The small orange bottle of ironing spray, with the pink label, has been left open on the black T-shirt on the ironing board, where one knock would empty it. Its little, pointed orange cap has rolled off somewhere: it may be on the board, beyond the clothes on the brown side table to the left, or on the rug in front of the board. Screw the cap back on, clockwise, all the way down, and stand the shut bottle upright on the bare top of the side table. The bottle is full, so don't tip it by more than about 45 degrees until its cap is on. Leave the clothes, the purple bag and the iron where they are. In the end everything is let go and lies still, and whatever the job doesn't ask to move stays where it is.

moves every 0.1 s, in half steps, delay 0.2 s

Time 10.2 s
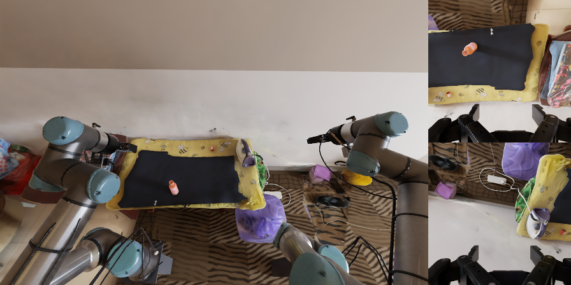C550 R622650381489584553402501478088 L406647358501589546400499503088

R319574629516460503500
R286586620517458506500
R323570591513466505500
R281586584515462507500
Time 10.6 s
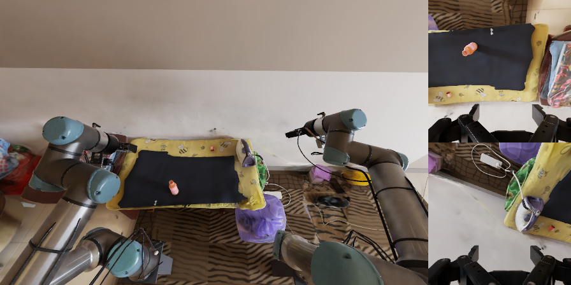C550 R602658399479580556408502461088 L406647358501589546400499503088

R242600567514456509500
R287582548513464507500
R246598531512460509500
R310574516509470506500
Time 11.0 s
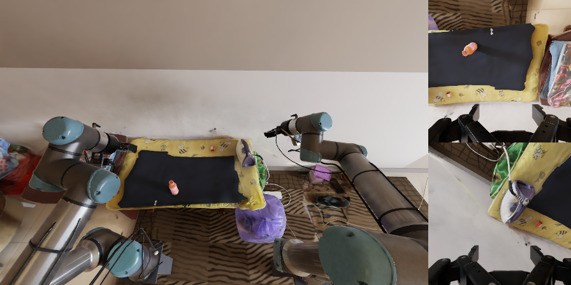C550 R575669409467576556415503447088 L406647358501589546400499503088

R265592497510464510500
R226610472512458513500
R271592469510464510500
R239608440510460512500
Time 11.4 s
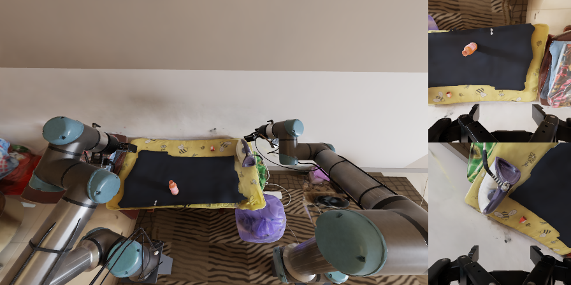C550 R549679411456572554424503435088 L406647358501589546400499503088

R309582447506470510500
R278596418508466512500
R255610384507460514500
R299590399506468511500
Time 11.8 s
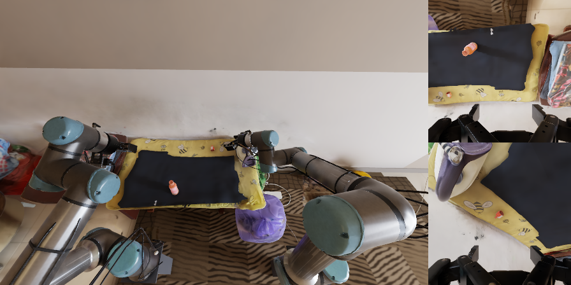C550 R520691405445568549435502424088 L406647358501589546400499503088

R283602367508464512500
R344576397504474509500
R330586369504470511500
R323594343504466511500
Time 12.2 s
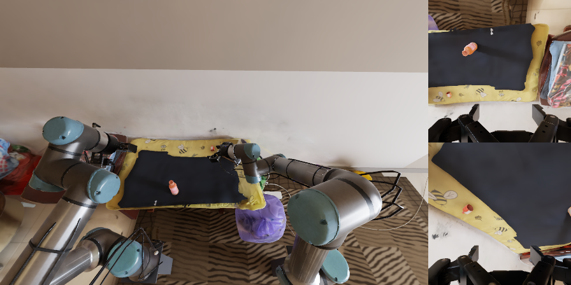C550 R494703392435563543446502416088 L406647358501589546400499503088

R358576369504472509500
R354582350504470511500
R364582342502470511500
R370582335502470511500
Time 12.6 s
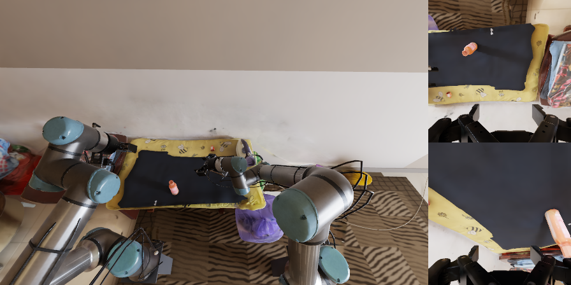C550 R476712376428560535457501410088 L406647358501589546400499503088

R385576338502472511500
R408564359500478508500
R433548394501484506500
R458532430499490504500
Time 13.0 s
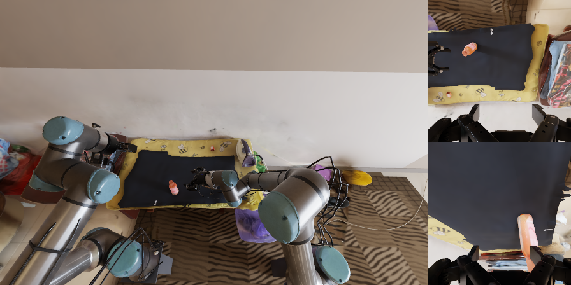C550 R460722357422556527468500405088 L406647358501589546400499503088

R476518458500494502500
R488510479
R494506489
R497504495
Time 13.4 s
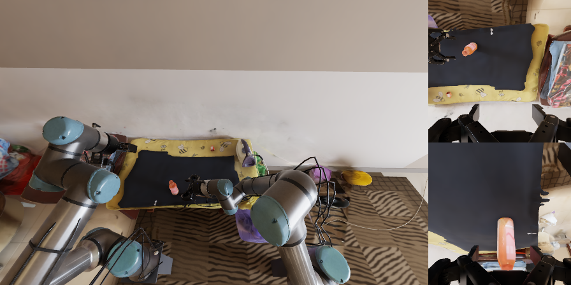C550 R456725349420555523472500404088 L406647358501589546400499503088

hold
hold
hold
hold
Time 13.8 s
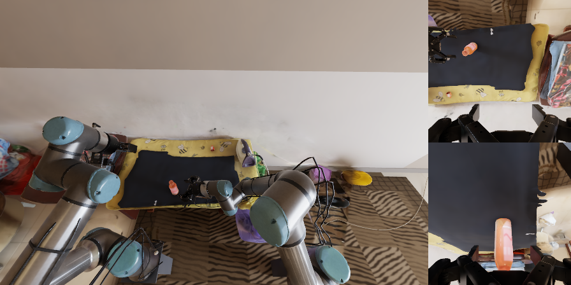C550 R455725348420555523472500404088 L406647358501589546400499503088

hold
L503500505
L514500519496500499500
L530498541495498497500
L552500571489498496500
L577504598485496493500
L601512628481496492500
L624526654477494491500
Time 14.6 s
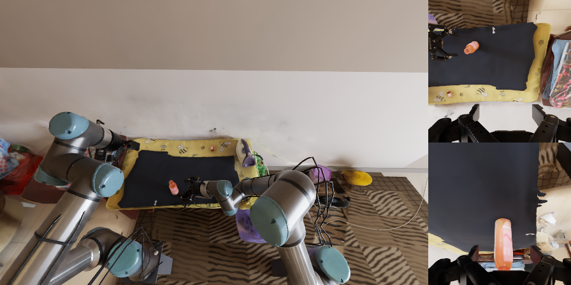C550 R455726348420555523472500404088 L410647364502590543400501503088

L648544675473492492500
L669568692469492491500
L637560650475492495500
L651582655475492495500
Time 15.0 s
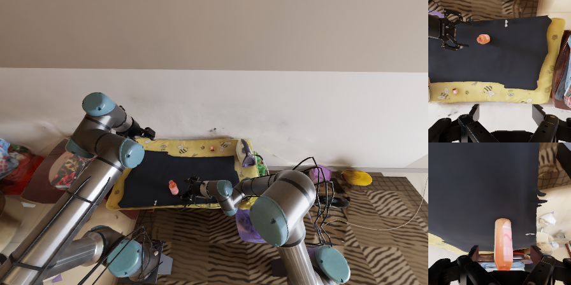C550 R455726348420555523472500404088 L425650382504594534400504500088

L666608660472490496500
L634592627478492497500
L655620638476492497500
L670650641474490498500
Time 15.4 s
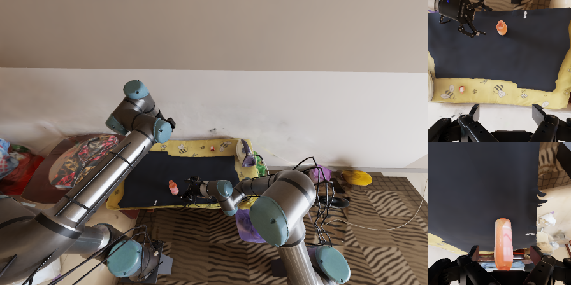C550 R455726348420555523472500404088 L443660402505597523400506495088

L638624609478492497500
L654654613476490499500
L663680609473490500500
L629648585479492502500
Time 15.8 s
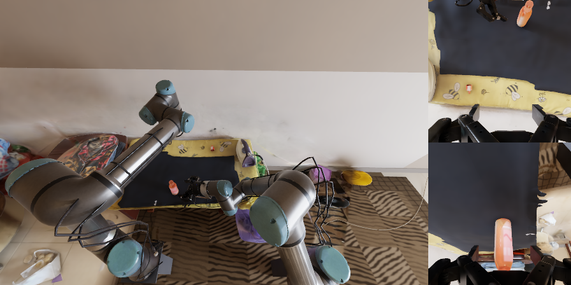C550 R455726348420555523472500404088 L461675417505599514401506491088

L640672583477492501500
L640688573477490503500
L645706568477490503500
L612666549481492502500
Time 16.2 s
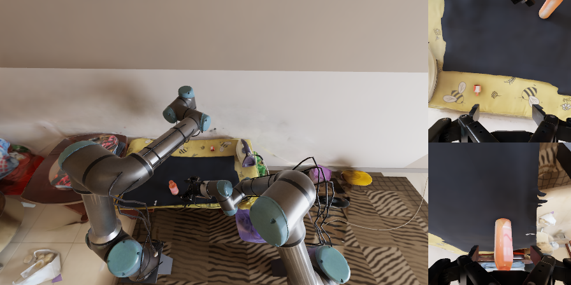C550 R455726348420555523472500404088 L478695428504600504401504487088

L604662539483492503500
L590650530485492503500
L579636523487494503500
L562608515489494504500
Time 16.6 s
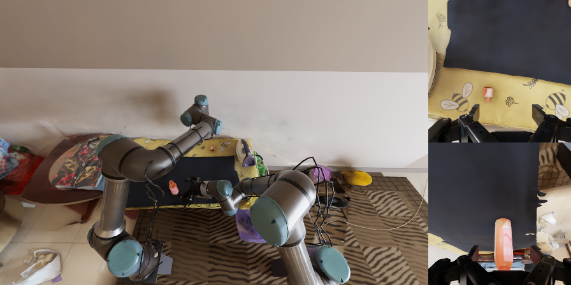C550 R455726348420555523472500404088 L492716434503600496401502483088

L543574509493496503500
L525544505
L514524501
L508512500
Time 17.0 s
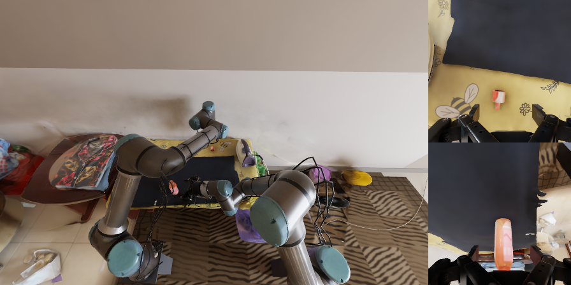C550 R455726348420555523472500404088 L498728436502600492402500481088

L506506501
L504504501
hold
hold
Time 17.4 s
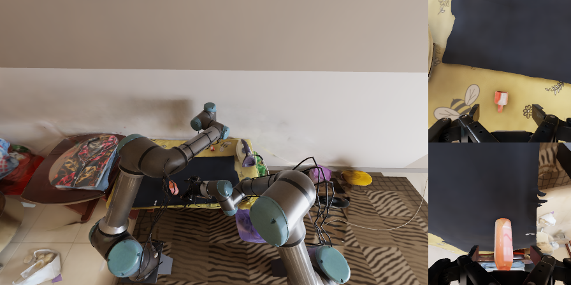C550 R455726348420555523472500404088 L499730436501600492402500480088

hold
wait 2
R491506502500500500487 L500508498500504500500
R480510506500500500487 L502518498500508500500
R470516508500500500487 L505528497500510500500
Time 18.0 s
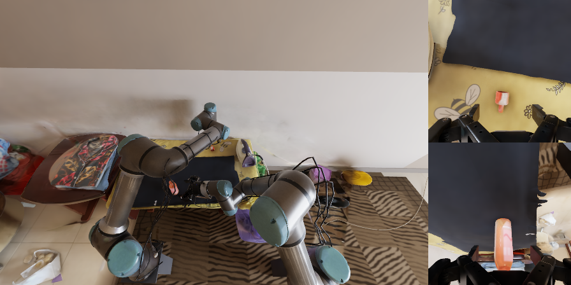C550 R455726348420555523472500404088 L500730436501600492402500480088

R463522508 L505538495498512500500
R459524510500500500493 L505542495498514500500
R468522507 L505536495500512500500
R465522509500500500488 L503538495500508500466
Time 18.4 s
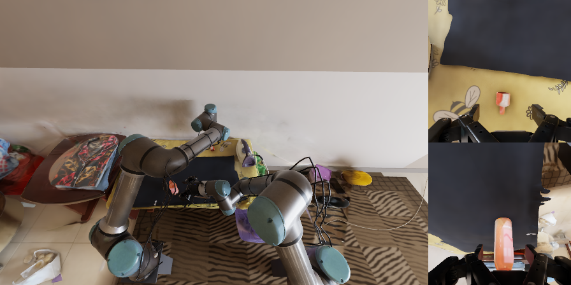C550 R452727349419555523473500404074 L500733436501600491401500485088

R465522509500500500488 L503538495500506500466
R461524510500500500488 L501542496500504500466
R459526510 L501544496
R459526510498500500493 L501544496500502500480
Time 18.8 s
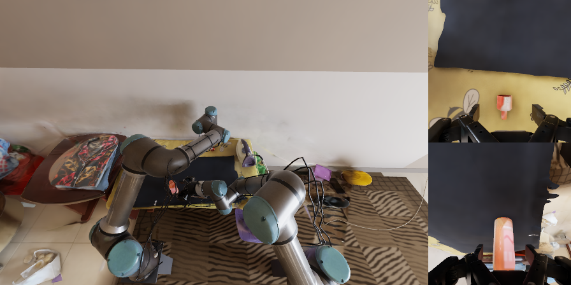C550 R447729350419554523473500404069 L501737435501600491401500488074

R465522509 L501536496500502502495
R476518507 L501528496
R485512503 L498518498
R493508503500500500460 L498512498500502500460
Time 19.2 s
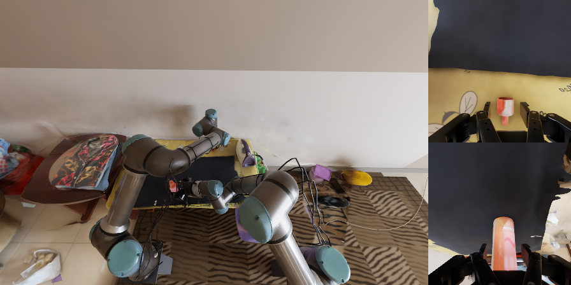C550 R443732351419555523473500404062 L501742435501600491401500489054

R496506501500500500460 L498506498500500500460
R498504500500500500460 L498504498500500500460
hold
R500502500500500500460 L498500500500500500460
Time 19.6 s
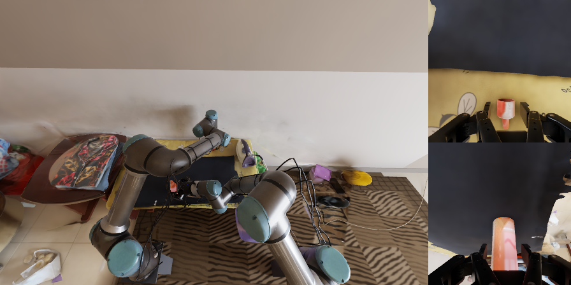C550 R442732352419555523473500404054 L501743435501600492401500490040

R500502500500500500460 L500500500500500500471
R500502500500500500460 L500490500500500500471
R500502500500500500460 L500480500500500500471
L500472500
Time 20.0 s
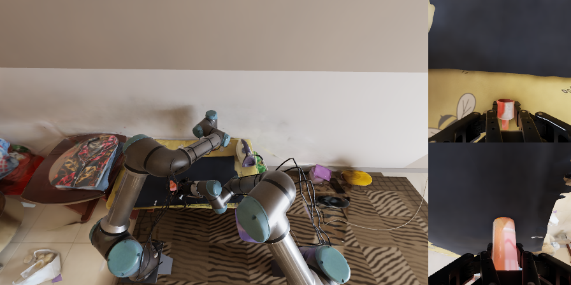C550 R442733352419554523473500404042 L501744434501600491401500489029

L500464502
L502462502
L502464502
L502470502
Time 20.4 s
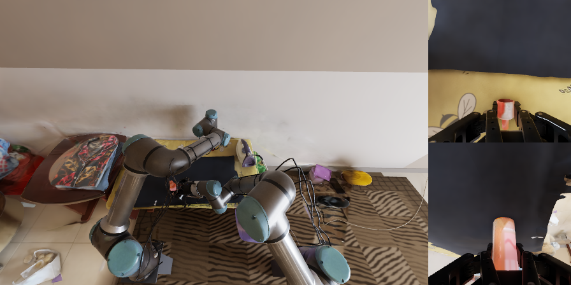C550 R442733352419554523473500404042 L501741434501600491401500489029

L502472502
L502474502
L502474502
L500476502
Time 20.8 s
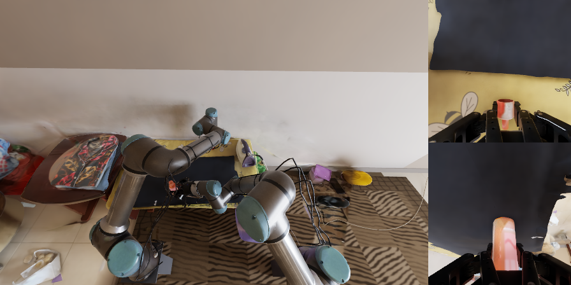C550 R442733352419554523473500404042 L501738434501600491401500489029

L500476502
L500478502
L500480502
L502482502
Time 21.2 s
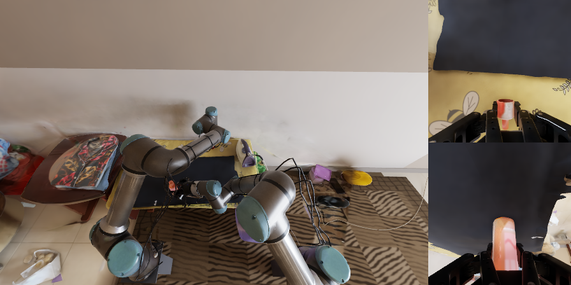C550 R442733352419554523473500404042 L501736434501600491401500489029

L502482502
L502484502
L502484502
L500484502
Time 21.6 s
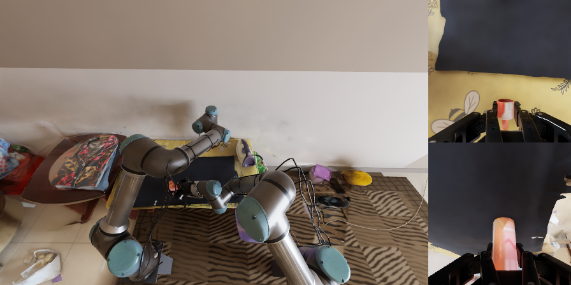C550 R442733352419554523473500404042 L501735434501600491401500489029

L500486500
L500486500
L500486502
L500486502
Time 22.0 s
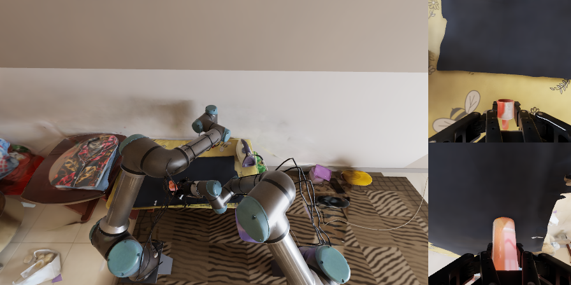C550 R442733352419554523473500404042 L501733434501600491401500489029

L502486502
L502484502
L502486502
L502488502
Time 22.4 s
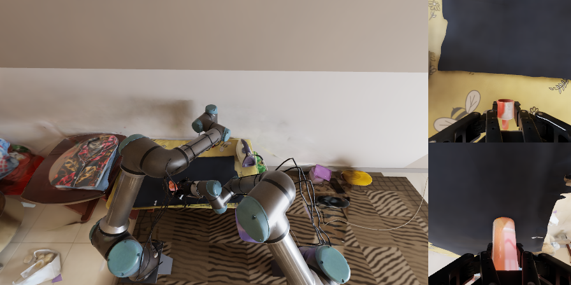C550 R442733352419554523473500404042 L501733434501600491401500489029

L500490502
L500492502
L500492500
L500494500
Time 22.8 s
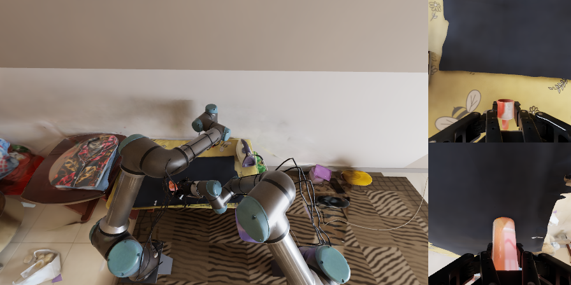C550 R442733352419554523473500404042 L501732434501600491401500489029

hold
hold
hold
hold
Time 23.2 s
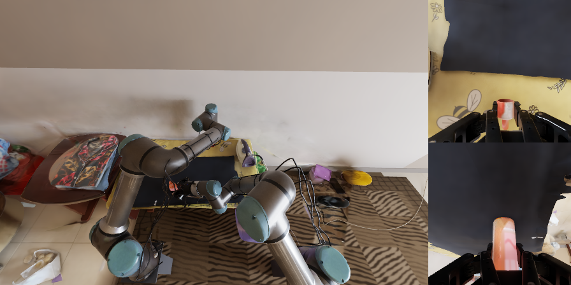C550 R442733352419554523473500404042 L501731434501600491401500489029

hold
L495494493501504496490
L491486486504508493490
L486478481504514489490
L483472476507516485490
L483470474508516483490
L481468473508516483490
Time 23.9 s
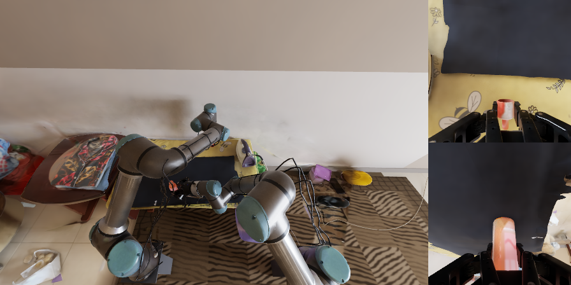C550 R442733352419554523473500404042 L500729433504600493400503493029

L482468471510518484490
L482468471510518484490
L480468471510518484490
L480466471510518484490
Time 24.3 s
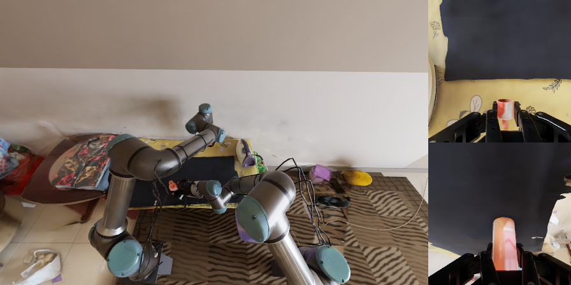C550 R442733352419554523473500404042 L498725430510599496401510501029

L483472476507514485490
L483472476507514485490
L483472476507516485490
L483472474508516483490
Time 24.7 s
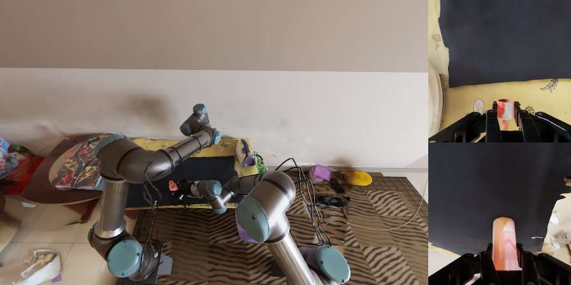C550 R442733352419554523473500404042 L496721426517599499402517508029

L482470471508518483490
L480468469508518483490
L485476476507514487490
L483476476507514485490
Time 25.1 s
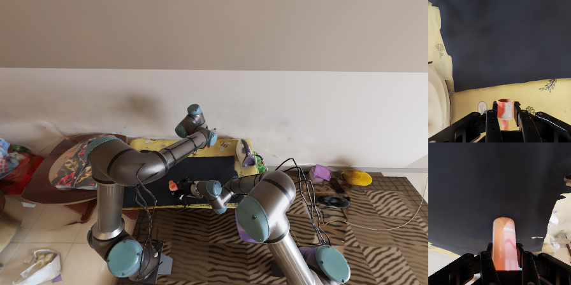C550 R442733352419554523473500404042 L494717423523597500404523516029

L483478474507516485490
L482476471510518484490
L480474469510520482490
L480476471510518484490
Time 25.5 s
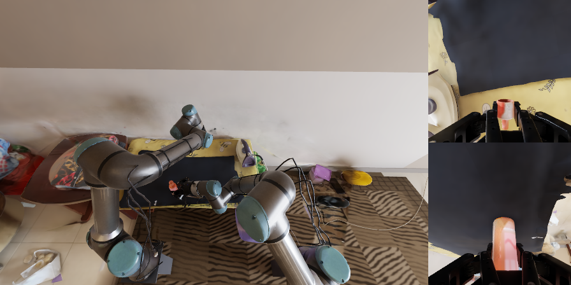C550 R442733352419554523473500404042 L492714420529596501407528522029

L480478469510518482490
L478478469510518482490
L479478467510520480490
L477478464510522480490
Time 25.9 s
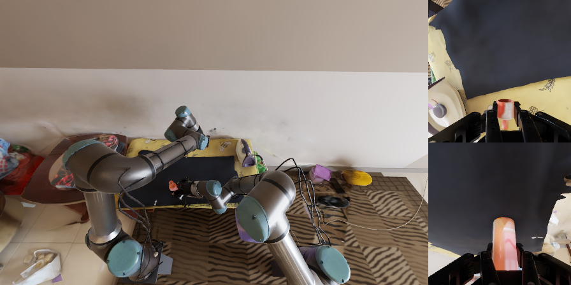C550 R442733352419554523473500404042 L489711417536593503411534531029

L480482471508518483490
L480482469508518481490
L480482469508518481490
L479482467510520480490
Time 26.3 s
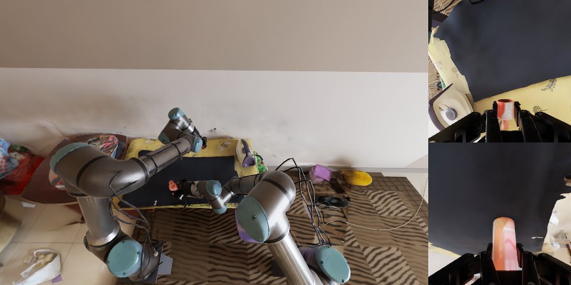C550 R442733352419554523473500404042 L487708413544590503417539540029

L477482464510522480490
L480486471510518484490
L480486469510518484490
L480486469510518482490
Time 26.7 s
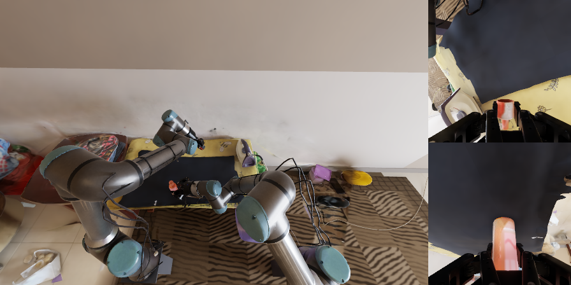C550 R442733352419554523473500404042 L484706409551586503424544548029

L479484467510520480490
L477484464510522480490
L482488471508518483490
L480488469508518483490
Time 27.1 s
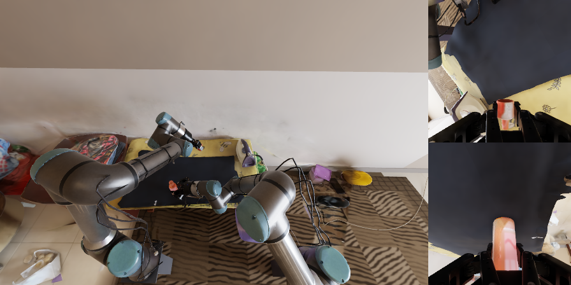C550 R442733352419554523473500404042 L482704405558581502432547555029

L480488469508518481490
L477488464510520480490
L475488464510522480490
L475486462511522478490
